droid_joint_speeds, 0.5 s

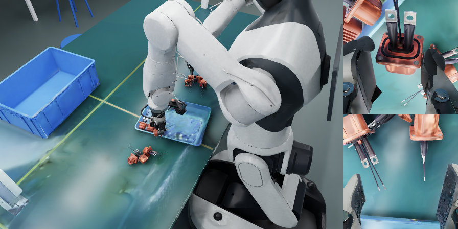R joints 20 -44 -41 -115 150 30 -65, 337 -246 103, 7 -21 -98, -96 -28 -1, 67. L joints -40 -94 78 -110 30 -10 -1, 343 165 92, 5 -2 -100, -78 62 -6, 38. Camera -48 752 980, 32 -58 -75, -88 -48 0

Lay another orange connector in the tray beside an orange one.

[0.06, 0.15, -0.06, -0.05, -0.07, 0.13, 0.02, 0.43, 0.05, 0.10, -0.27, -0.22, -0.71, 0.41, -0.50, 0.79]
